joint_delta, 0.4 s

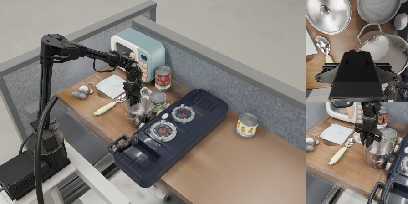R joints -4 18 18 2 54 5, 324 -11 58, -2 0 -100, -15 -99 0, 5. Camera -196 -623 787, 53 52 -68, 70 -71 0

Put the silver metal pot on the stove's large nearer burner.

R494446476505561502495
